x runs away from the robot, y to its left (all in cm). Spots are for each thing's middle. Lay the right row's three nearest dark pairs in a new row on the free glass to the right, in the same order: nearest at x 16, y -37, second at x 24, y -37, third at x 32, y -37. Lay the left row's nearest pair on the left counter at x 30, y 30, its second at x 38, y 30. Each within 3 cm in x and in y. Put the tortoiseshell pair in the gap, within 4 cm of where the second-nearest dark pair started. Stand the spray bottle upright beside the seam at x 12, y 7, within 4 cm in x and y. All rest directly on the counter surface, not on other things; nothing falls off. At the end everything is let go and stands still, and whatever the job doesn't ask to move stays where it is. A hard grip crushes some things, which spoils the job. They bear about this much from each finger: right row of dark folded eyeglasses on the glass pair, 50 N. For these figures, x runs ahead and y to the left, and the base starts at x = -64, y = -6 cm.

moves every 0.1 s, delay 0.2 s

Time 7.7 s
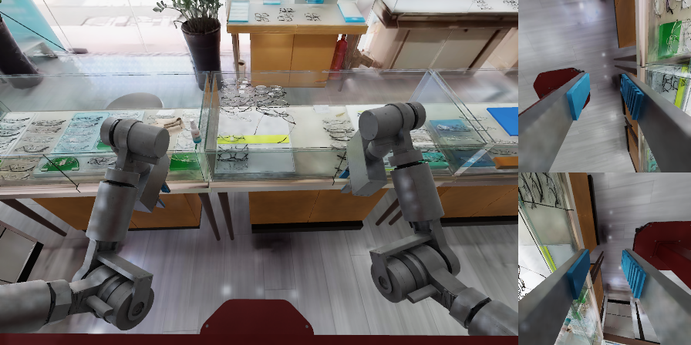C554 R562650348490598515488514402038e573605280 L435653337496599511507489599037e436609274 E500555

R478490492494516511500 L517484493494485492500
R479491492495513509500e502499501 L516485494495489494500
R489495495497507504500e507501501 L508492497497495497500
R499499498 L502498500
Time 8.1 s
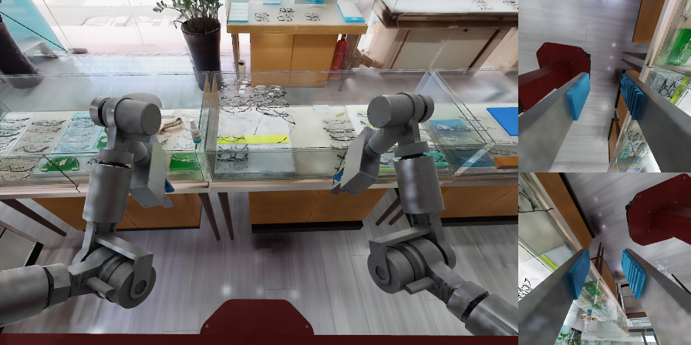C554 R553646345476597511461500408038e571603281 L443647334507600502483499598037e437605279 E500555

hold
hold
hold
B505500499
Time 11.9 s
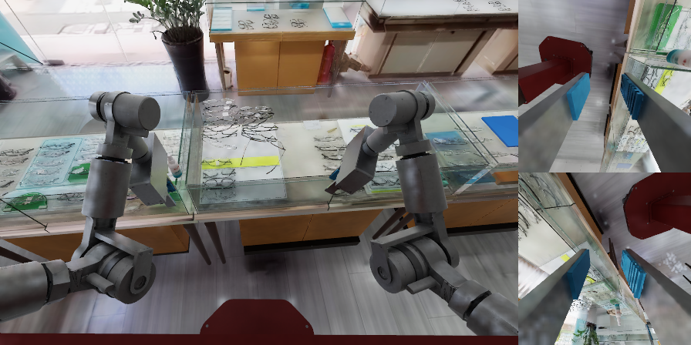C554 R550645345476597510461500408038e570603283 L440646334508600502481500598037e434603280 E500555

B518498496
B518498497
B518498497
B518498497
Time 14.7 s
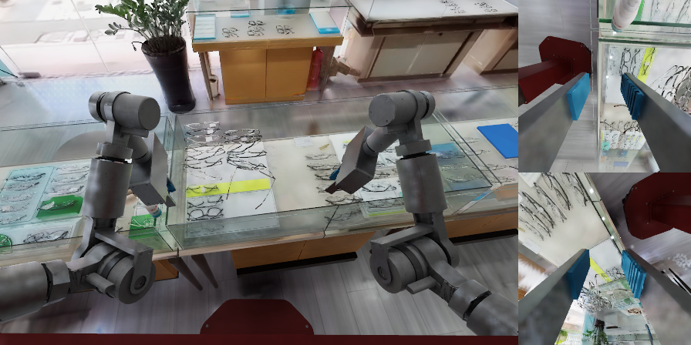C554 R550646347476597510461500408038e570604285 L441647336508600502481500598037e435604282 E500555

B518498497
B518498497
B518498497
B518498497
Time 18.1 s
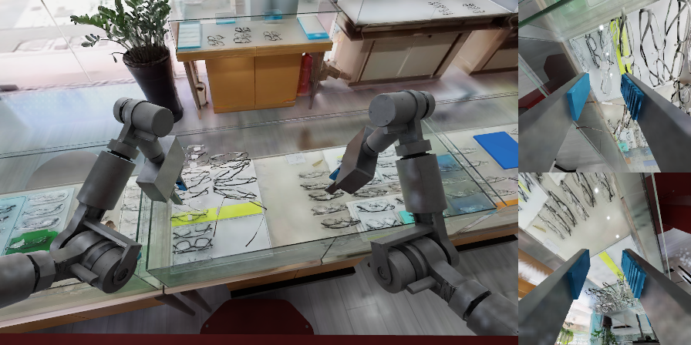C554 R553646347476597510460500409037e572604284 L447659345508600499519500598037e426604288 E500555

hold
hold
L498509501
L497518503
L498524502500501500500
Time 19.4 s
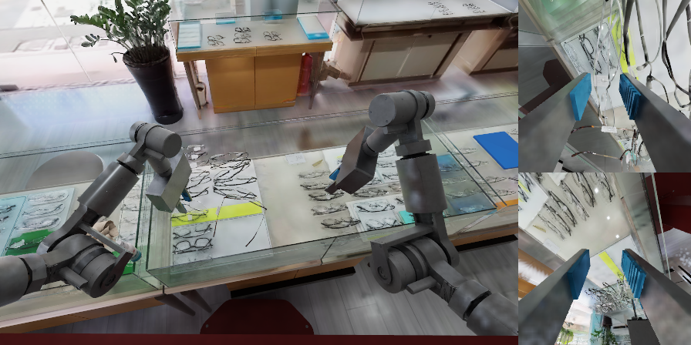C554 R553646347476597510460500409037e572604284 L446673346508600498522500598028e420606287 E500555

L500500500500500500490
L500499500500500500490
L500499500500500500491
L500500500500500500492
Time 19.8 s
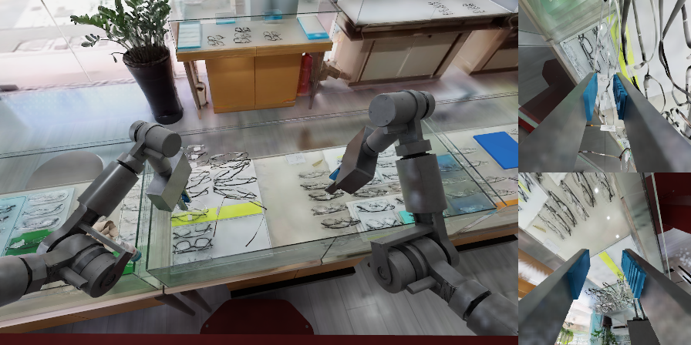C554 R553646347476597510460500409038e572604284 L446673346508600498522500598016e420606288 E500555

L500500500500500500493
L500500500500500500495
L500499500500500500495
L500499500500500500505
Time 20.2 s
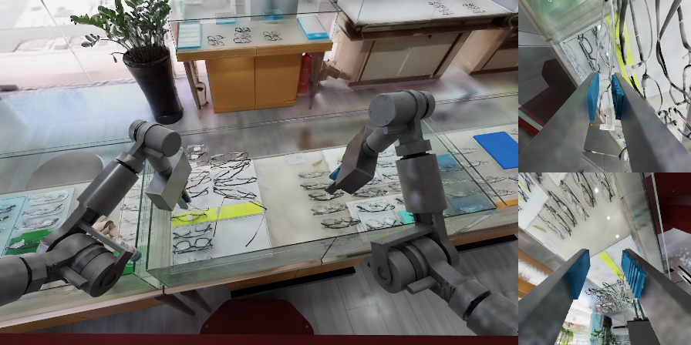C554 R553646347476597510460500409037e572604284 L446673346508600498522500598015e420606288 E500555

hold
hold
hold
L500488500
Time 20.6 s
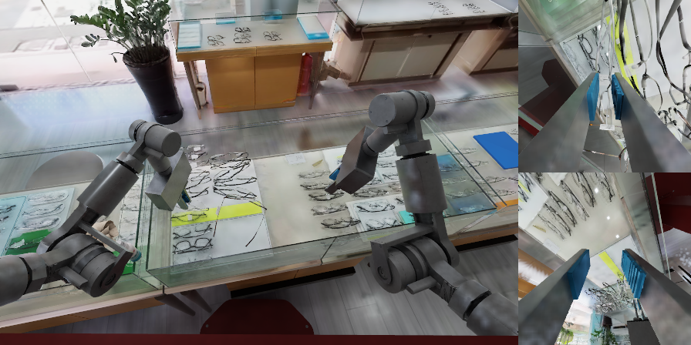C554 R553646347476597510460500409037e572604284 L446673346508600498522500598015e420605288 E500555

L500476500
L484469501500499500500
L468464503
L451479504500495500500e467497504
L441495504500491500500e461501499
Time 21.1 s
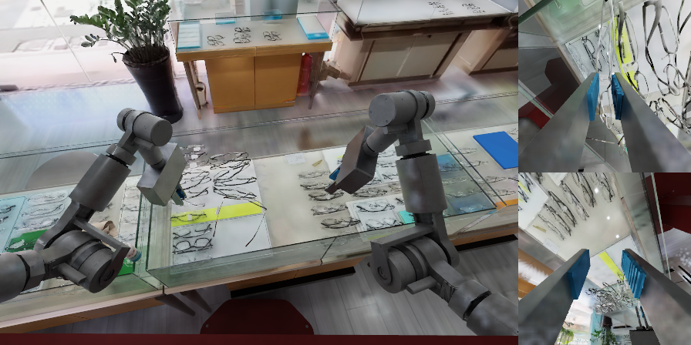C554 R553646347476597510460500409037e572604284 L439661346508600498521501598015e416605289 E500555

L436499504501489500500
L437499505501488500500
L437499505500488500500
L437499505500487500500
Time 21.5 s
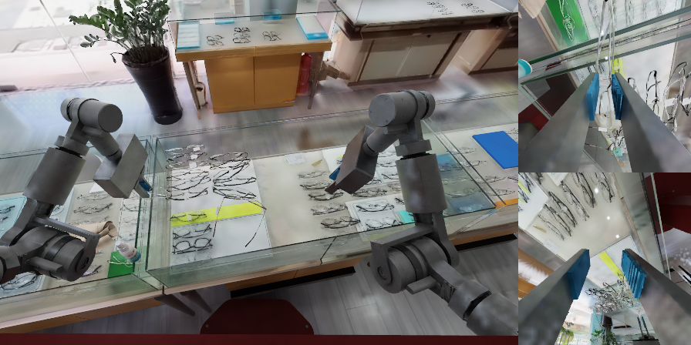C554 R553646347476597510460500409037e572604284 L413659348509600500505500600015e401603289 E500555

L437499505500488500500
L437498505500489500500
L441506505501492500500
L445516505501495500500
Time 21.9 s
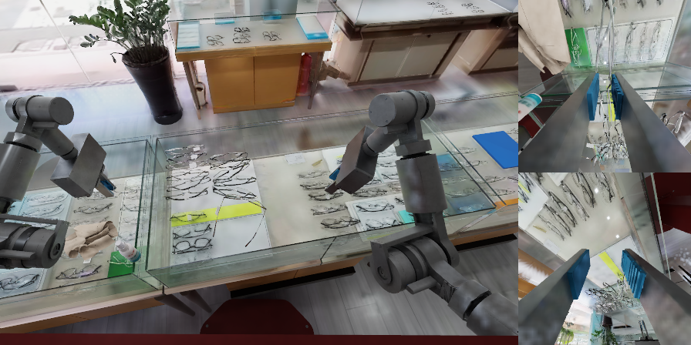C554 R553646347476597510460500409037e572604284 L385660351509600500487501599015e389599289 E500555

L468524503
L490530500
L498522500
L500512500
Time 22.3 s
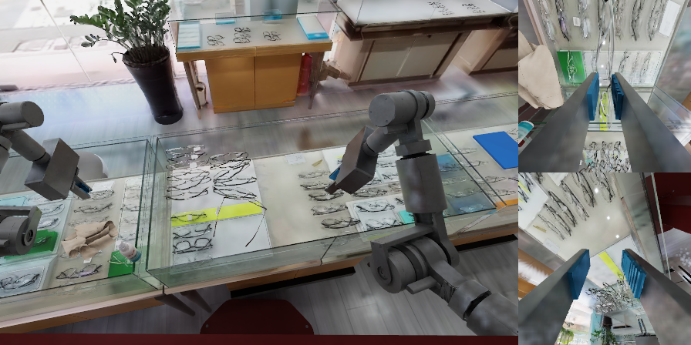C554 R553646347476597510460500408037e572604284 L370669352508600502483499598015e382594290 E500555

L500505501
hold
L500500500500500500521
L501500500500500500521
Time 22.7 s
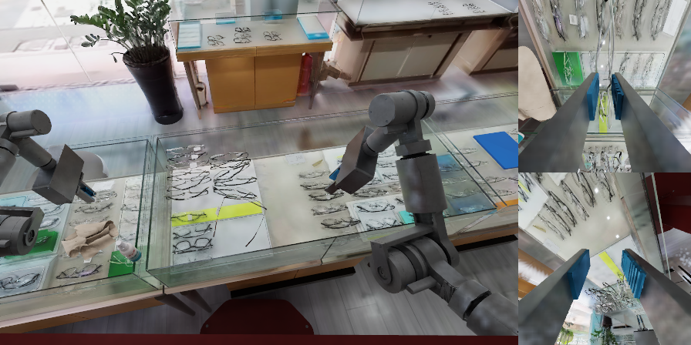C554 R553646347476597510460500409037e572604284 L370673353509600502483499598015e382594290 E500555

L500499500500500500506
hold
hold
hold
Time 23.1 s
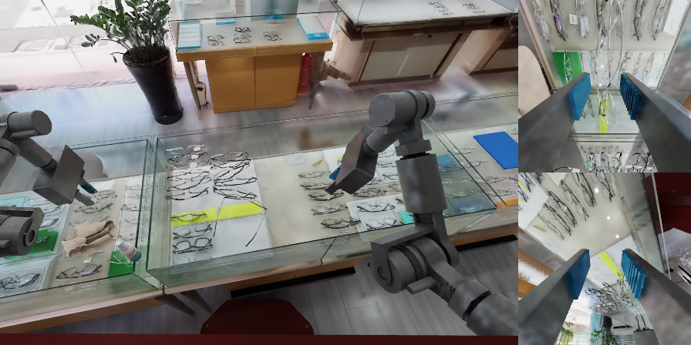C554 R553646347476597510460500409037e572604284 L370673352509600502483500598035e382595290 E500555

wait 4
L501488500
L500477500
L512468500
L524460501
L543476503500500500495
L558493504501500500495
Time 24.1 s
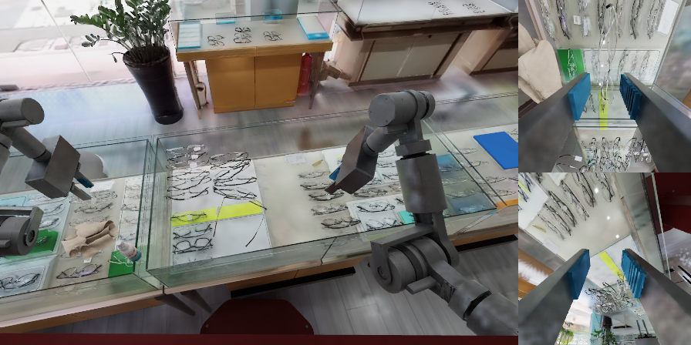C554 R553646347476597510460500409037e572604284 L376660353509600502483499599035e385596290 E500555

L562498503
L562499503501500501500
L562498504
L562498504501499500500
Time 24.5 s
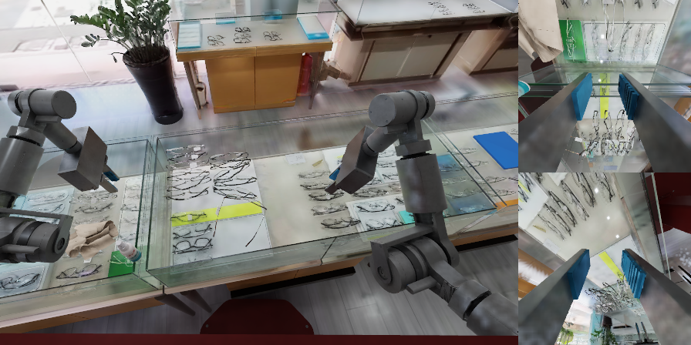C554 R553646347476597510460500409037e572604284 L402657355508600504482497598031e398600291 E500555

L562498504e541502502
L563497503501500500500e540499502
L560497504
L557499504501500501500
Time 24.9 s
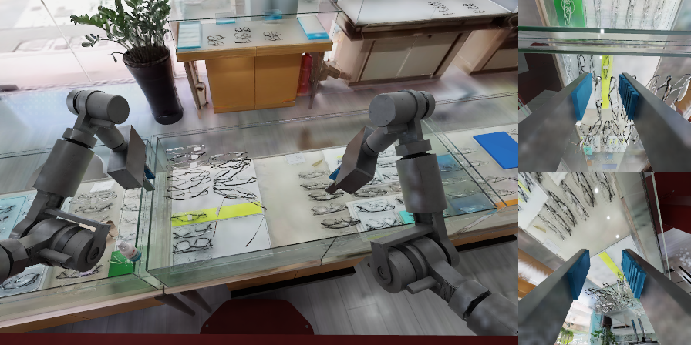C554 R553646347476597510460500409037e572604284 L429657355508600505480497598031e414601292 E500555

L537506503
L518513501
L506509501e494501500
L502502500e492500501
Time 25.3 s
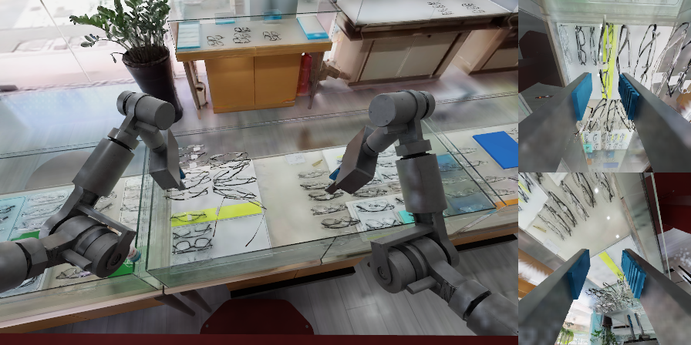C554 R553646347476597510459500409037e572604284 L445659357507600506480495598031e423599293 E500555

hold
hold
hold
hold
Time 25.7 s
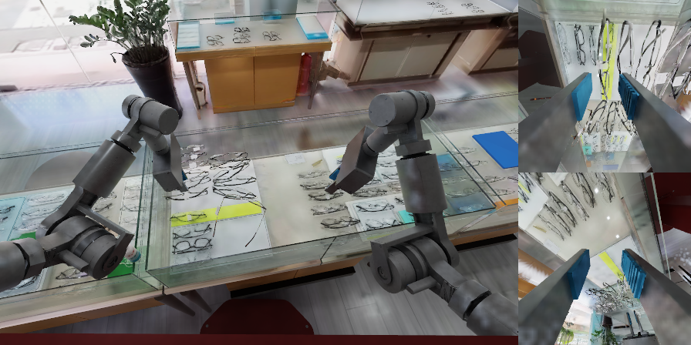C554 R553646347476597510460500409037e572604284 L445660356507600506480495598031e422600292 E500555

L498508500
L497517501501500499500
L498524500
L499528500
L500521500e491501501
L500513500e490499502
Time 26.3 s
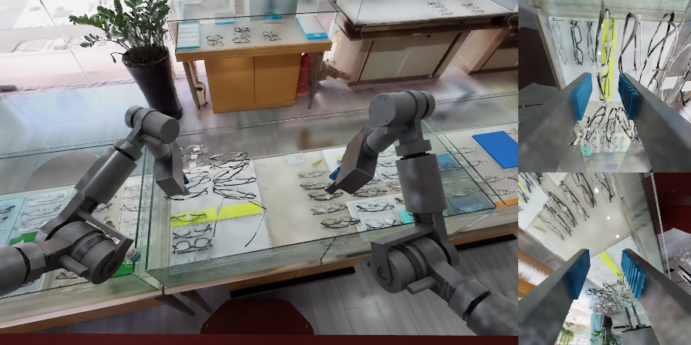C554 R553646347476597510460500409037e572604284 L445669357508599507480495598031e420602291 E500555

L499506500500500500495
L500501500500500500495
L500500500500500500490
L500500500500500500490
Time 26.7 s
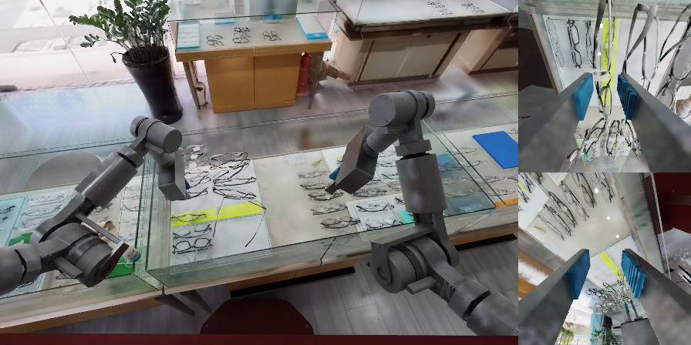C554 R553646347476597510460500409037e572604284 L445673357508599507480494598028e418602291 E500555

L500499500500500500490
L500499500500500500490
L500500500500500500492
L500500500500500500493
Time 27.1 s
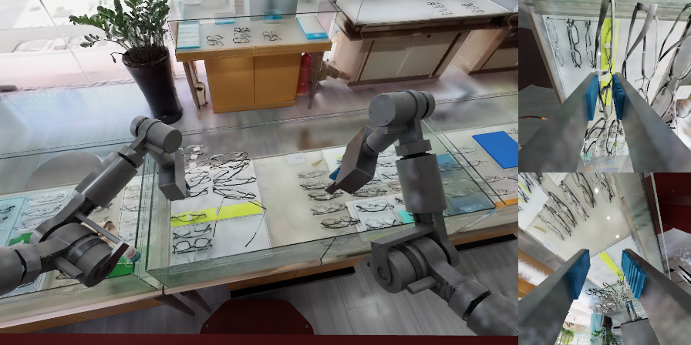C554 R553646347476597510460500409037e572604284 L445673357508599507480494598015e418602291 E500555

L500499500500500500495
L500499501500500500505
hold
hold
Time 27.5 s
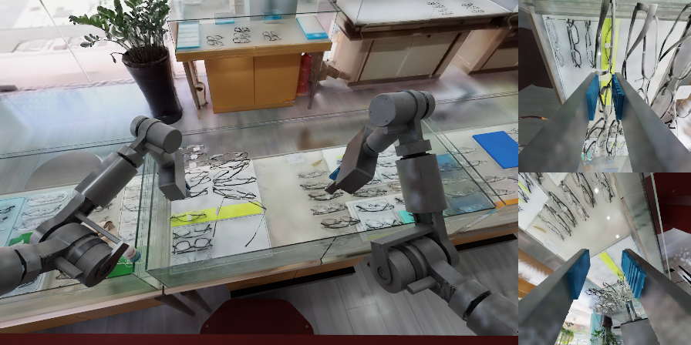C554 R553646347476597510460500409037e572604284 L445673357508599507480494598015e418602291 E500555

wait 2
L500488500
L500476500
L483468503
L466464506
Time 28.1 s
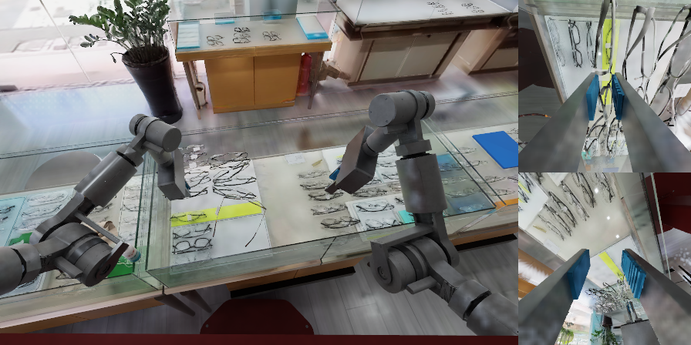C554 R553646347476597510460500409037e572604284 L445669357508599507480495598015e416601292 E500555

L450479509502500501500
L440495511504501501500
L436500510504501501500
L436499511504500501500
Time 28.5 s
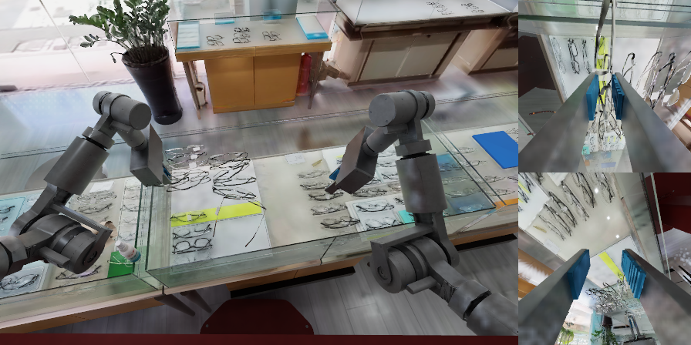C554 R553646347476597510460500409037e572604284 L425659361507599510481492598015e407599293 E500555

L436499511505500501500
L436499511505500501500
L436499511504500501500
L436498511504501501500
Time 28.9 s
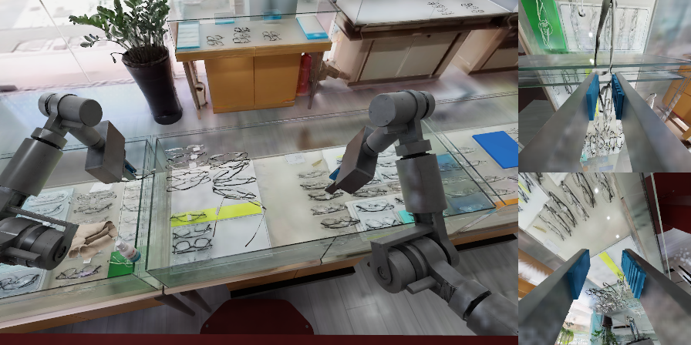C554 R553646347476597510460500409037e572604284 L397660366506598516483485597015e392598292 E500555

L440506510503500501500
L442514510502499500500
L466523506
L489529503
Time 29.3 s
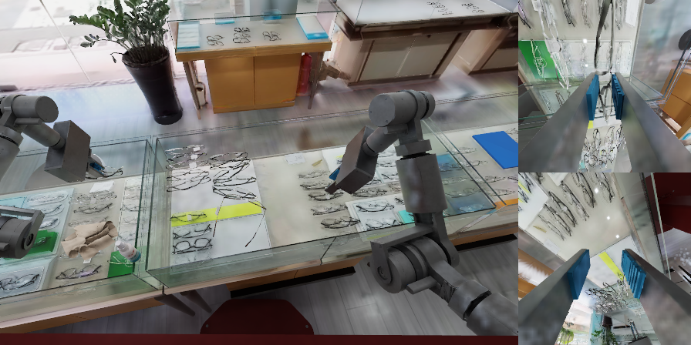C554 R553646347476597510460500409037e572604284 L371664370505598520484481597015e382592292 E500555

L499524501
L500514499
L500504501
hold
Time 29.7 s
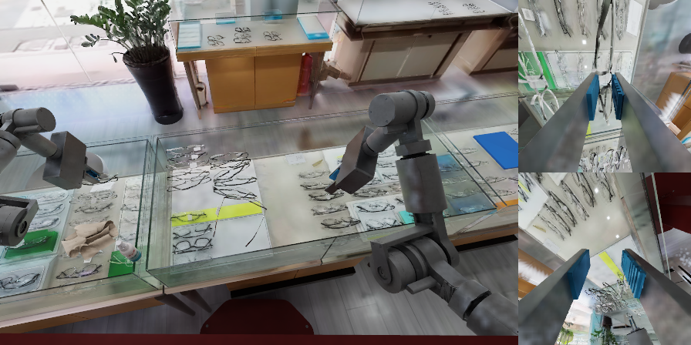C554 R553646347476597510460500409037e572604284 L367673371505598521483480597015e382588294 E500555

L500500500500500500520
L500500500500500500520
L500499500500500500507
hold
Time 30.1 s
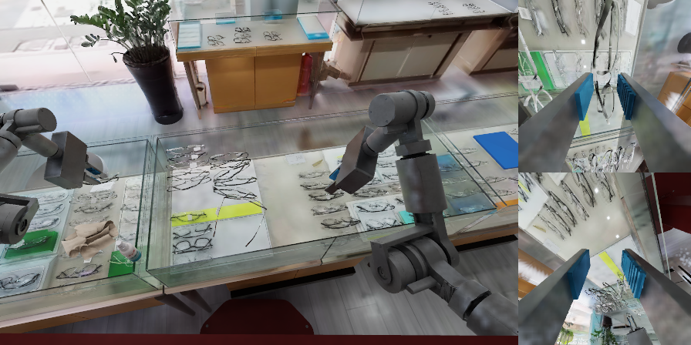C554 R553646347476597510460500409037e572604284 L367673371505598521483480596034e382588294 E500555

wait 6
L500489500
L500478500
L501466495
L501456490
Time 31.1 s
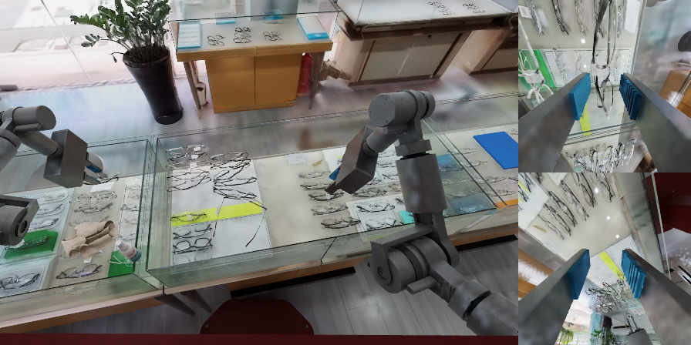C554 R553646347476597510460500409037e572604284 L369668372506597522484479596035e381589293 E500555

L501469484
L502483482
L501494489
L500499497
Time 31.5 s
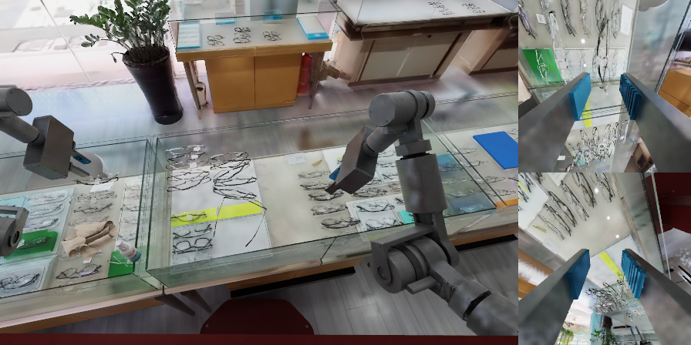C554 R553646347476597510460500409037e572604284 L369654366506597522484479597035e377592289 E500555

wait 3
B500500506
B500500512
B501500517
B501500519
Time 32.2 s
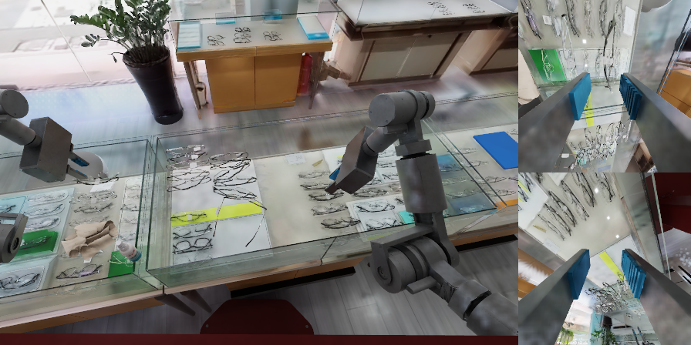C554 R552646347476597510460500408037e572604284 L369654365506597522484480597035e376594287 E500555

B501500520
B501500520
B501500520
B501500520
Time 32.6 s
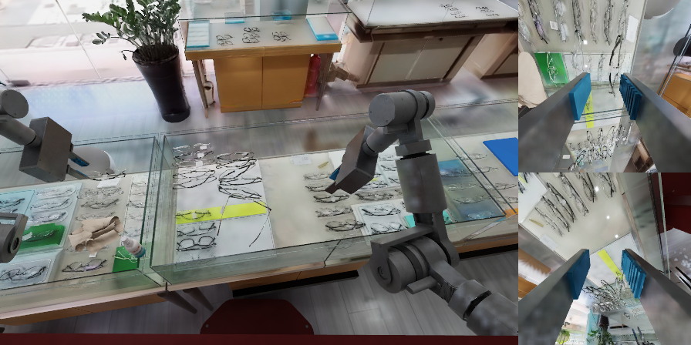C554 R552646347476597510461500408037e572604285 L368654364506597522483480596035e376594286 E500555

B501500519
B501500519
B501500519
B501500520
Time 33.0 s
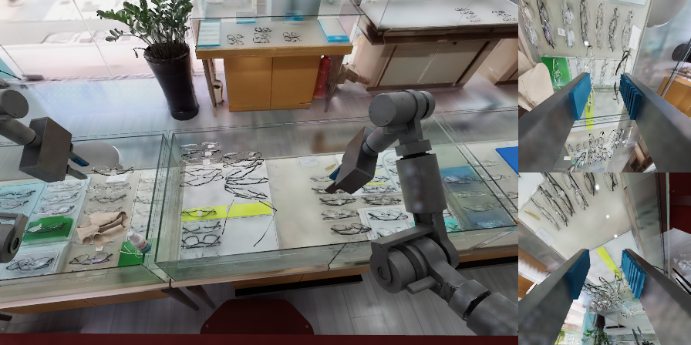C554 R550641341476597510462500408037e571599279 L366650355505597522481480596035e375589278 E500555

B502500520
B502500520
B501500520
B501500520
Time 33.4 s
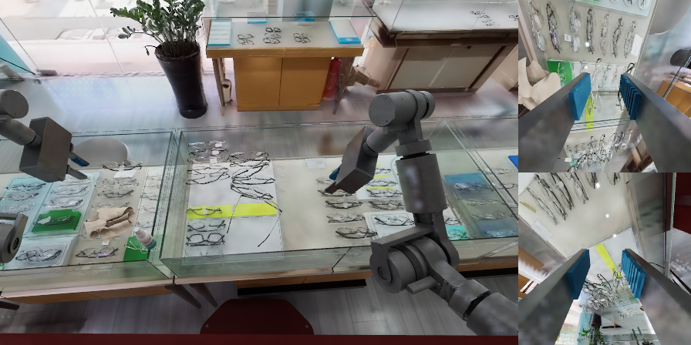C554 R550641341476597510462500408037e571599279 L366650355505597522481480596035e375589278 E500555

B501500520
B501501520
B501501519
B501500519
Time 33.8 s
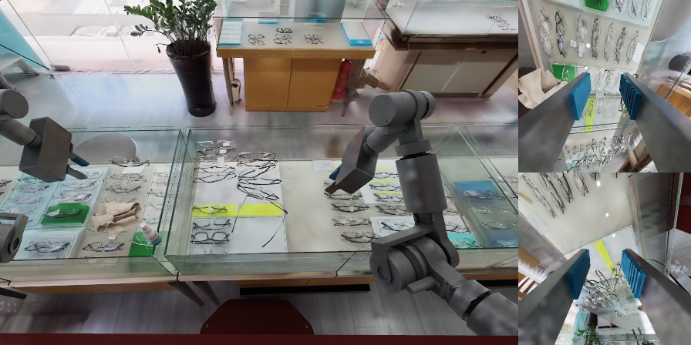C554 R550641341476597510462500408037e571599279 L366650355505597522481480596035e375589278 E500555

B501500519
B502500520
B502501520
B501501520
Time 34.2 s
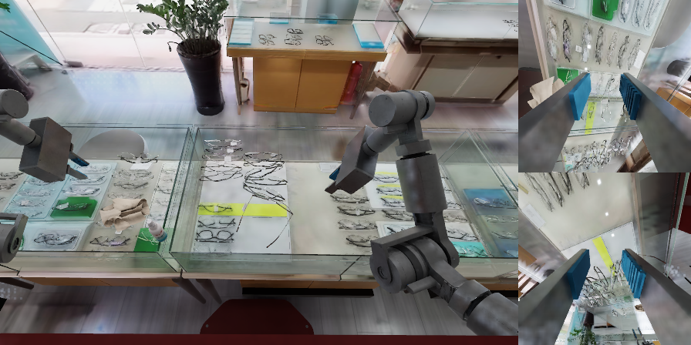C554 R550641341476597510462500408037e571599279 L366650355505597522481480596035e375589278 E500555

B501501520
B501500520
B501500520
B501500520
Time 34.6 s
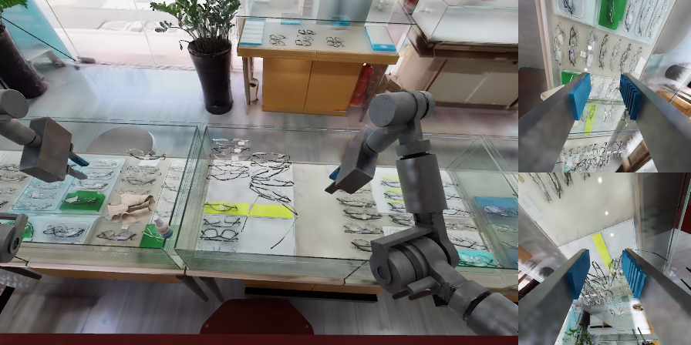C554 R550644346476597510461500408037e570602284 L366652361505597522482480596035e375592284 E500555

B501500520
B501501519
B502501519
B502501519
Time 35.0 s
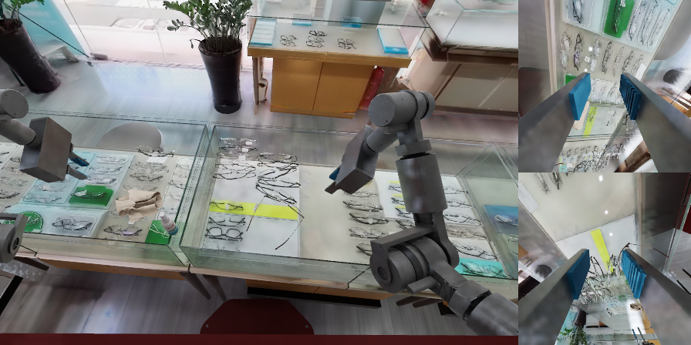C554 R550644346476597510461500408037e570602284 L366652361505597522482480596035e375592284 E500555

B502500520
B501500520
B501500520
B501500520
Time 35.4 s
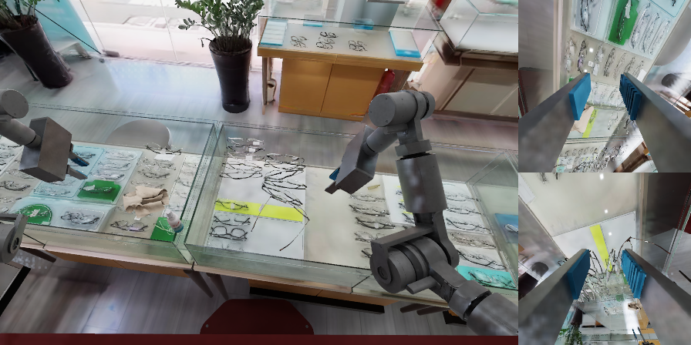C554 R550644346476597510461500408037e570602284 L366652361505597522482480596035e375592284 E500555

B501501520
B501501520
B501501520
B501500520
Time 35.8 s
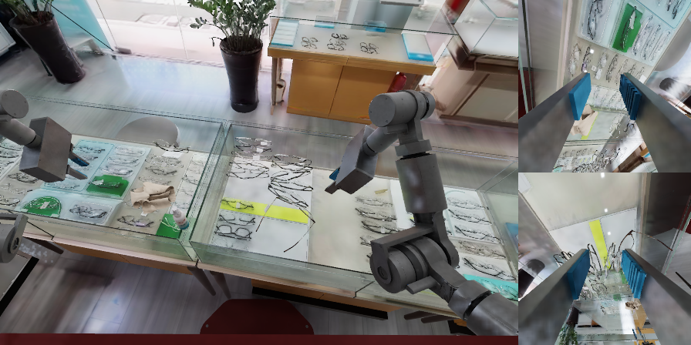C554 R551647344476597510462500408037e572604282 L367655358505597522481480596035e377594281 E500555

B502500520
B502500519
B502500519
B501501519
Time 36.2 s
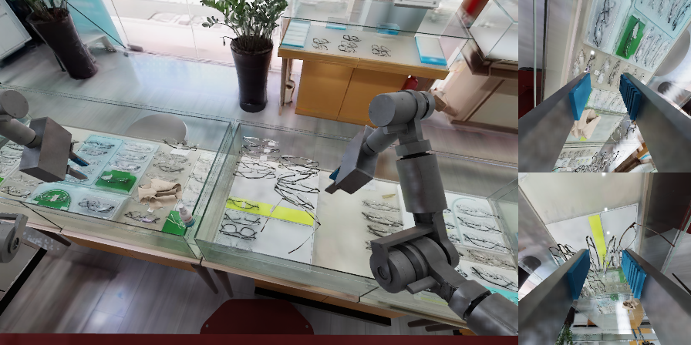C554 R551647344476597510462500408037e572604282 L367655358505597522481480596035e377594281 E500555

B501501520
B501501520
B501501520
B501501520
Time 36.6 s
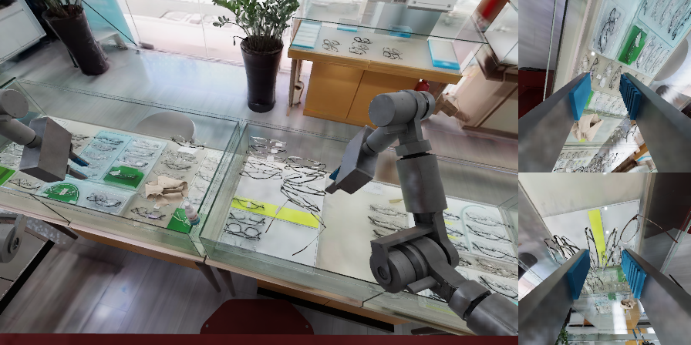C554 R551647344476597510462500408037e572604282 L367655358505597522481480596035e376594281 E500555

B501500520
B502500520
B502500520
B502500520
